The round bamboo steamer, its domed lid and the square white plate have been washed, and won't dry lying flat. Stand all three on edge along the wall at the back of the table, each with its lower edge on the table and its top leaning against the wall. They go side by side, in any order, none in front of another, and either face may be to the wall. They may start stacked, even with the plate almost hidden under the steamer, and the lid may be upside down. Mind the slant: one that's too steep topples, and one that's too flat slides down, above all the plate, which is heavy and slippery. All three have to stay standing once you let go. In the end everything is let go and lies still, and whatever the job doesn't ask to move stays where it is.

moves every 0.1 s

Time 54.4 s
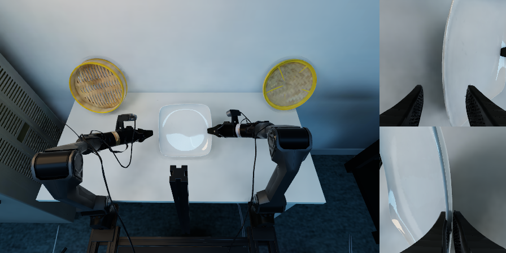C556 R520707385421551534561566544006 L454699378569552550572443460042

L500499502
hold
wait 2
L507505504
L514510509500500499500
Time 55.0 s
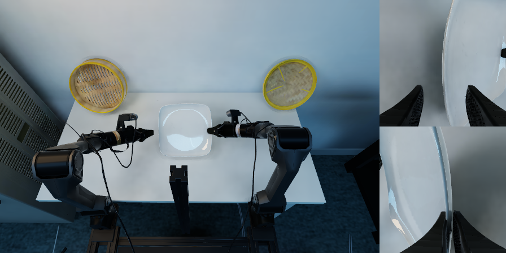C556 R520707385421551534561566543006 L456699379569552549572443460042

L519514512
L518513513501499498500
L516512512
L513509510
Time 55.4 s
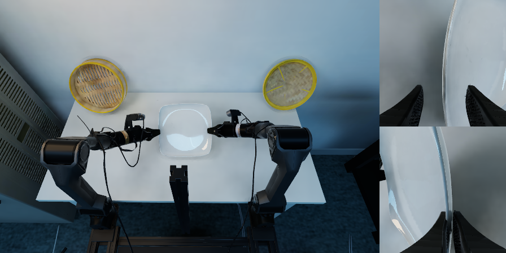C556 R520707385421551534561566543006 L462704383570551550571442461042

L508505506
L507504505501500499494
L507504504501500499494
L507504504
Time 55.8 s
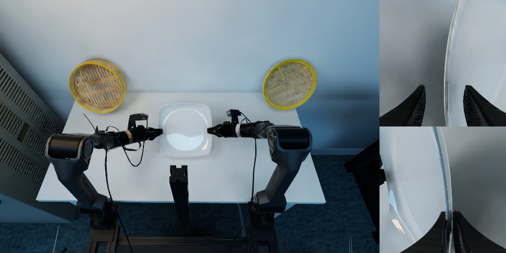C556 R520707385421551534561566543006 L464706385570551550571442461037

L507503504
L507503504
L507504504
L505503503
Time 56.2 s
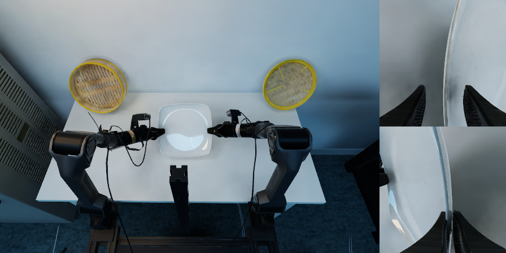C556 R520707385421551534561566543006 L466708386570550551571441460037

L503501502
hold
L501499500501500500464
L501500500501500500464
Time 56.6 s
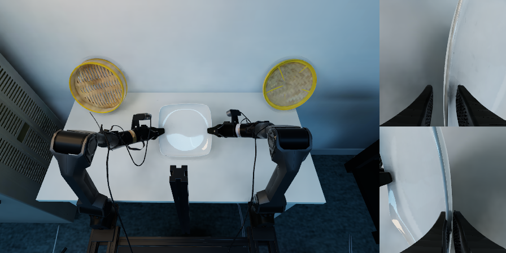C556 R520707385421551534561566543006 L467708387570550551570441460017

L500500499501500500478
L498501500500500500489
L498501500500500500489
L499501500500500500489
L499501500
L499501499
L499500499
L499501500
L499501500
hold
R500499509503500500495 L499499508503499500490
